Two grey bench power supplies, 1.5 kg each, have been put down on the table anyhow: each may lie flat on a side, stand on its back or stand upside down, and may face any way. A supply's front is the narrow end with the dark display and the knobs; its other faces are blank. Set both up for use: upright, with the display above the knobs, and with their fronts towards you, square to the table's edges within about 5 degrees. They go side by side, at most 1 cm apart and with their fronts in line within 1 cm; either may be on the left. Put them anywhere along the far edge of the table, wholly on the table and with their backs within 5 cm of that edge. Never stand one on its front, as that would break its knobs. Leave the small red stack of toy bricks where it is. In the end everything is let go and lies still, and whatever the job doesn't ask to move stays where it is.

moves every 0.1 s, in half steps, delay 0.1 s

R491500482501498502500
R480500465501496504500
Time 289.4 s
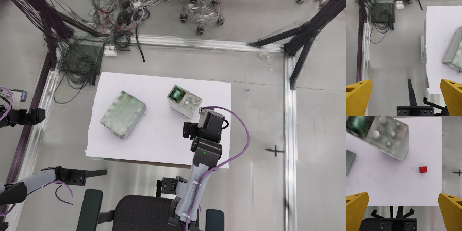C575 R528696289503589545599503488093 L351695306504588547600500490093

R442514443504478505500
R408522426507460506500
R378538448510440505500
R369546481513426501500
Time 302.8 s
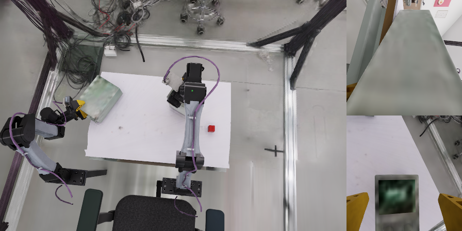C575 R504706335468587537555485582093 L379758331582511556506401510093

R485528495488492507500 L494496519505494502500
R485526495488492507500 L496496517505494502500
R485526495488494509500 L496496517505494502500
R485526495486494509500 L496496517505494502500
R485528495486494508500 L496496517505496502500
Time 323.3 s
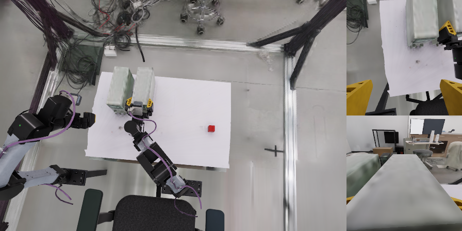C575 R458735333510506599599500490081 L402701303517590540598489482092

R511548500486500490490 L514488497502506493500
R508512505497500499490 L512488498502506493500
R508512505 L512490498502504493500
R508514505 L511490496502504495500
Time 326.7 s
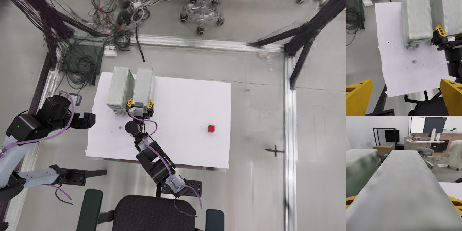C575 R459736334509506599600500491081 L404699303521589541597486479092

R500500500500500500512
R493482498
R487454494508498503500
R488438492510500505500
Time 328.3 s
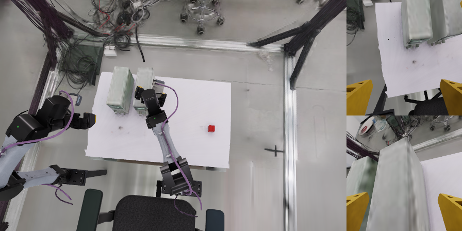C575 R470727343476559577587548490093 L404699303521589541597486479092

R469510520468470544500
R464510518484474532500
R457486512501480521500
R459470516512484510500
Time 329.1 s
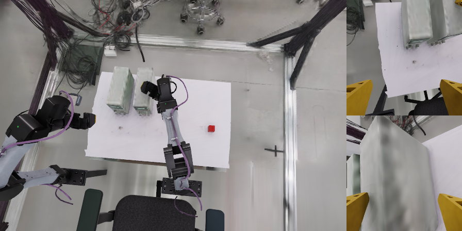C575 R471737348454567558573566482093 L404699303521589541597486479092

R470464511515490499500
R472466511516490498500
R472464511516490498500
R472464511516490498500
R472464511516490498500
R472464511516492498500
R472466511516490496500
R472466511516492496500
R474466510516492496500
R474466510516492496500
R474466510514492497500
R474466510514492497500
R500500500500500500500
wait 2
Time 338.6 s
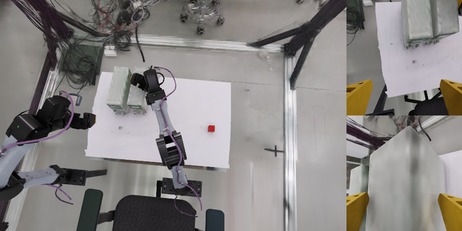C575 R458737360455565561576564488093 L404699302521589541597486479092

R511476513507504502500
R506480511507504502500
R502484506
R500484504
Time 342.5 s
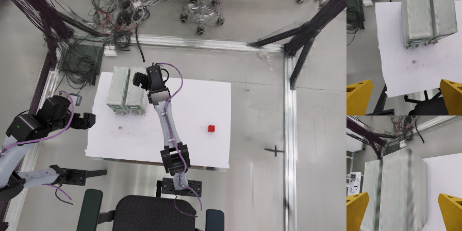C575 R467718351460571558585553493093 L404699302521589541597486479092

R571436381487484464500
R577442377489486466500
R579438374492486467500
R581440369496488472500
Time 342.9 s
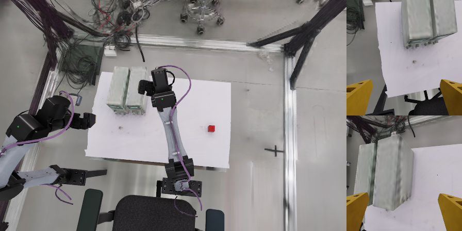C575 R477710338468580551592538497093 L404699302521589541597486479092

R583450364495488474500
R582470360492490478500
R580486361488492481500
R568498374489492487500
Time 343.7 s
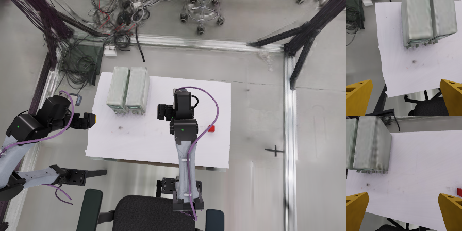C575 R500699309481585549598522500093 L404699302521589541597486479092

R498508460494492502500
R492506469495494504500
R491506469496494506500
R491506471496496506500
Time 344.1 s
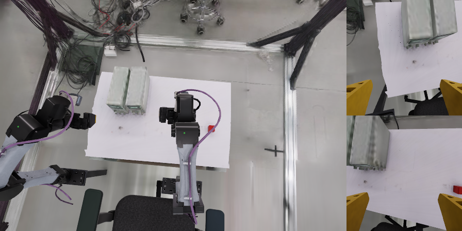C575 R502699307482586548598520501093 L404699302521589541597486479092

R489506472496496506500
R489504470496496506500
R489504470496496506500
R489504470496496506500
R489504472496496506500
R489504472498496505500
R489502476498496505500
R490502478498496505500
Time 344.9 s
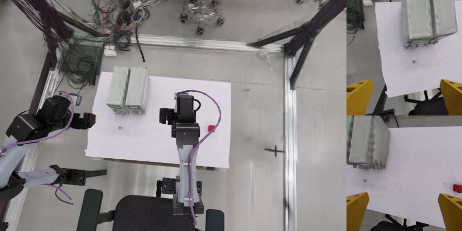C575 R502700305482586548598520501093 L404699302521589541597486479092

R490500480498496505500
R490500480498496505500
R488500481500496504500
R489500483500496504500
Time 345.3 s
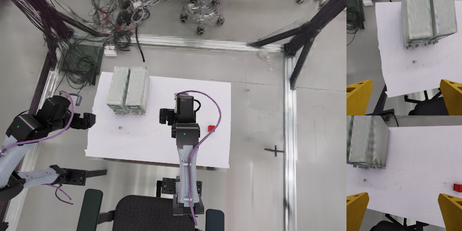C575 R502700305482586547598520501093 L404699302521589541597486479092

R489500483500496504500
R489500483500496504500
R489500483500496504500
R489500483500496504500
R491498486500496504500
R495498491
R496502495
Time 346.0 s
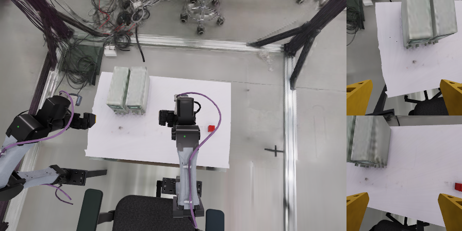C575 R501699303480586547598521501093 L404699302521589541597486479092

R497504497
R497504497
R499504496
R499504496
R499504496
R499504496
R499504496
R499502496
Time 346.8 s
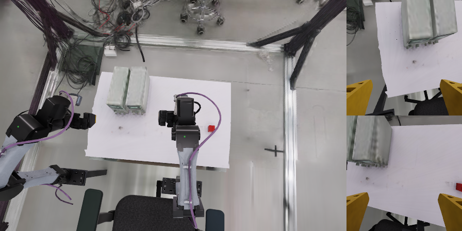C575 R501699303480586547598522502093 L404699302521589541597486479092

hold
hold
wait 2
R494498513503492501500
R488496524503484501500
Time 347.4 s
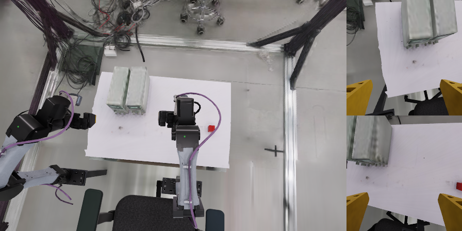C575 R501700303479586546597522503093 L404699302521589541597486479092

R472500556504464500500
R460504586507448502500
R450518611512434504500
R444532613517424504500
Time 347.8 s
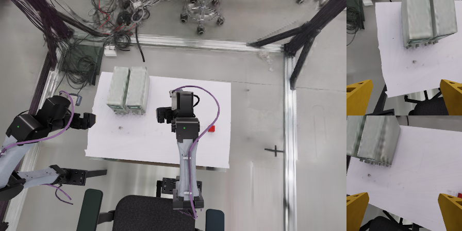C575 R497700310471586543595523519093 L404699302521589541597486479092

R442540612526422507500
R443542616533422509500
R445550615539424513500
R446554617542426516500
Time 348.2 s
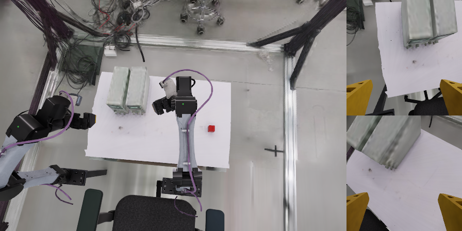C575 R489710324454583532581524553093 L404699302521589541597486479092

R445566610547428517500
R448574605549430518500
R449584598553434521500
R447592593553436523500
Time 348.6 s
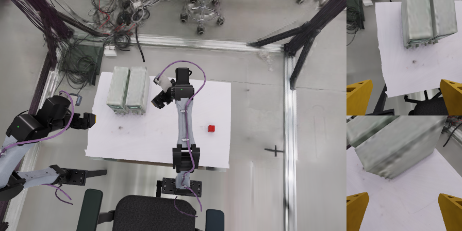C575 R482723337438574525557520580093 L404699302521589541597486479092

R449598581553442523500
R448602571552446523500
R451596557546456521500
R453592545539464519500
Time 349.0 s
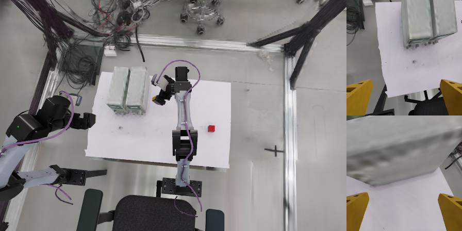C575 R476739347426563521532506595093 L404699302521589541597486479092

R454582530530472517500
R450578521520478514500
R456568512511484511500
R463560510505490509500
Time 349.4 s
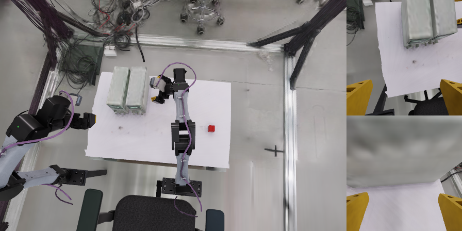C575 R471749351420556521520493598093 L404699302521589541597486479092

R474546505501494508500
R482540503498496507500
R485536501496496506500
R487538499494496507500
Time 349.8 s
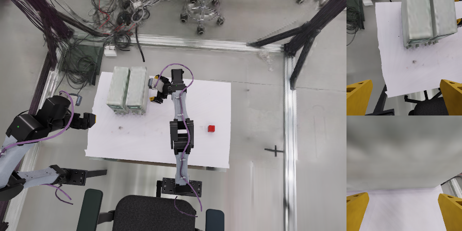C575 R469751353419555521518489598093 L404699302521589541597486479092

R488538496493496505500
R488538496493496505500
R488540496493496505500
R488540496491496505500
R488538496491496505500
R488538496491496505500
R488538496493498505500
R488536496493498505500
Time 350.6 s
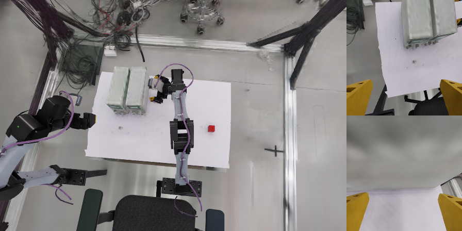C575 R469751353419554521518488598093 L404699302521589541597486479092

R488538496491498505500
R489534498493496505500
R489532498493496505500
R487532499493496505500
R489532498493498505500
R489532498491498505500
R489532498493498505500
R489532498493496505500
R489532498493496505500
R489532498493498505500
R487532499491498505500
R476540492491494505500
R463546488489492504500
R451546482489490504500
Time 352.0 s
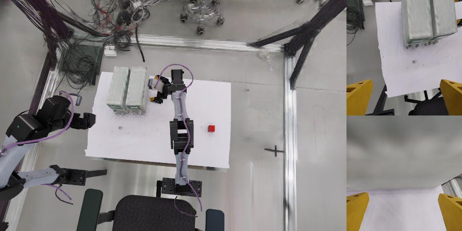C575 R468751352419554521517488598093 L404699302521589541597486479092

R444544481489488504500
R445540480491488505500
R448538481491488505500
R447536479491488505500
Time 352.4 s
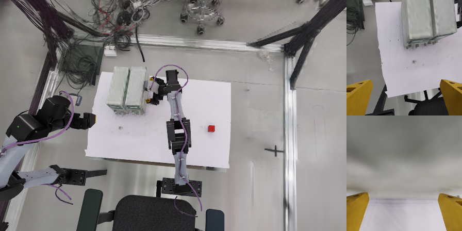C575 R463752350418555517513489599093 L404699302521589541597486479092

R437534475491486505500
R432532472491484505500
R432530472491484505500
R434528472491484505500
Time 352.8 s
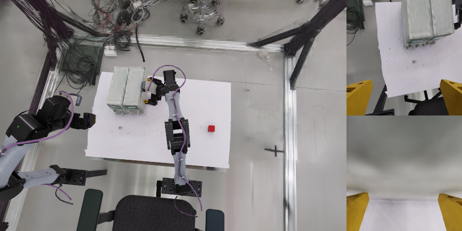C575 R460753349418555515510489599093 L404699302521589541597486479092

R434526472491484505500
R431524470492484507500
R431522470492484507500
R434522472492484507500
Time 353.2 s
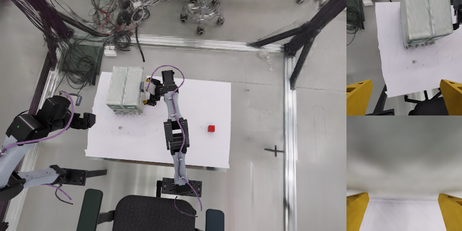C575 R458753349418556514510489599093 L404699302521589541597486479092

R436522471492484507500
R436522473492484507500
R438522472492486507500
R465520486493492509500
R490518497493498509500
R508518505493502509500
R528518513493506509500
R524520512493504509500
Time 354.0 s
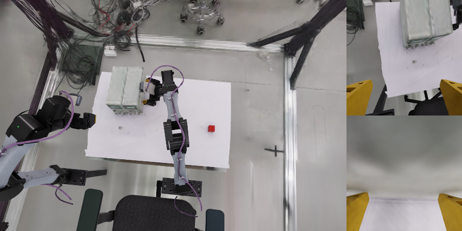C575 R458753348418556514509489599093 L404699302521589541597486479092

R519520510494504507500
R508522505494502507500
R498522501494500507500
R496522501494500507500
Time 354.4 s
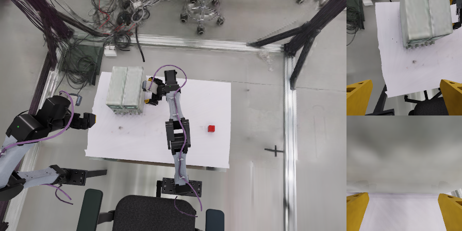C575 R461752350418555516511489599093 L404699302521589541597486479092

R496524501493500505500
R496524501493500505500
R496524501493500505500
R496524501493500505500
R496524501493500505500
R496524501493500505500
R496524501493500505500
R498520501495500504500
R499510503
hold
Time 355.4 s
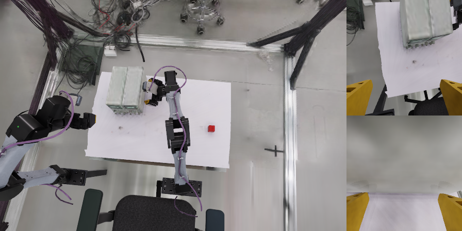C575 R461755349417554514511491599093 L404699302521589541597486479092

hold
hold
hold
R513492501
R528482500
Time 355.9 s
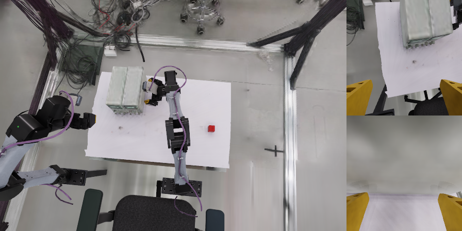C575 R460755349416553514511491599093 L404699302521589541597486479092

R554456490495510498500
R575428483492520495500
R579404470486536490500
R574382459484548485500
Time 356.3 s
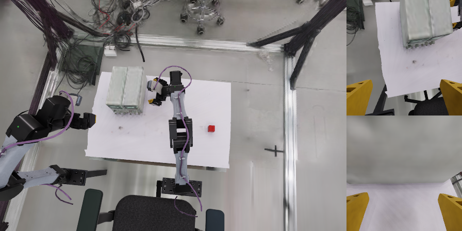C575 R468754349417554517518495598093 L404699302521589541597486479092

R565374456481558479500
R563384457478566476500
R565404456475572473500
R569420455471576475500
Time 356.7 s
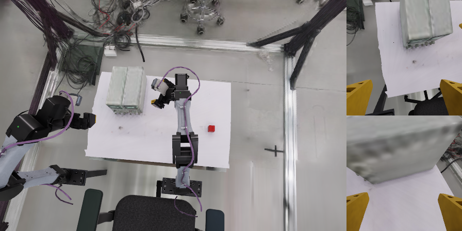C575 R477736342427561531541503591093 L404699302521589541597486479092

R571424445470578473500
R573424434469578473500
R573424421469574473500
R574426412471570475500
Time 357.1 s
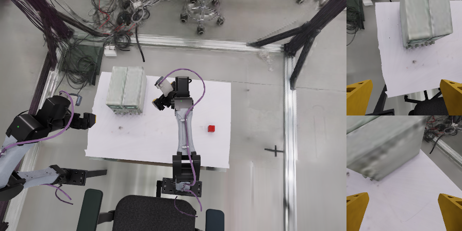C575 R485724336446572544570509571093 L404699302521589541597486479092

R569430406474562476500
R563428401479554478500
R555430409487540482500
R550430417494528483500
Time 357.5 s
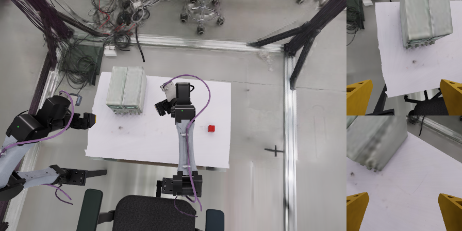C575 R493716324464581545587512548093 L404699302521589541597486479092

R542440435499520485500
R533450447501514487500
R530460465504510488500
R527464475506508487500
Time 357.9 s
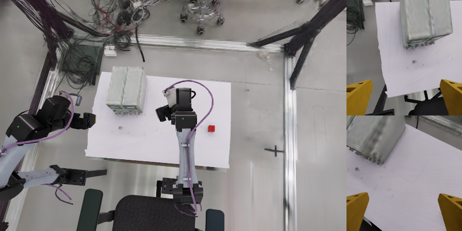C575 R496712316468584543590512542093 L404699302521589541597486479092

R525466482508508488500
R522464485508508488500
R523462487510508488500
R523462487510506488500
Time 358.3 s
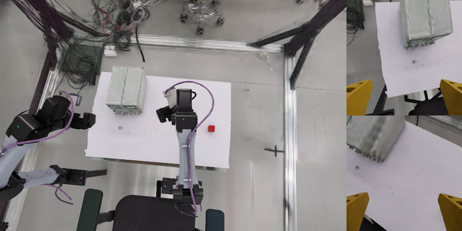C575 R496712315468585542590513542093 L404699302521589541597486479092

R524462489510506488500
R522462490511506489500
R522462490511506489500
R522462490511506489500
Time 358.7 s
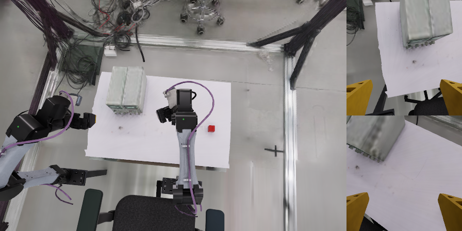C575 R496712314469585542590513541093 L404699302521589541597486479092

R522462490511506489500
R520462490511506489500
R520462490511506489500
R500500500500500500500
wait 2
R504496499
R506494498
R506494498
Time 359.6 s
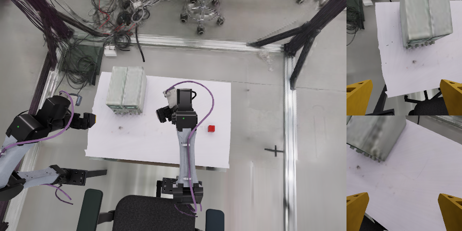C575 R496713315467585541590514541093 L404699302521589541597486479092

R506494498
R506494498
R506494498
R506494498
R506494498
R506494498
R506494498
R506494498
R504494499
R504494499
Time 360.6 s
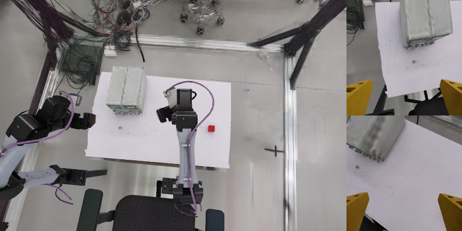C575 R496713314468585541590514541093 L404699302521589541597486479092

done
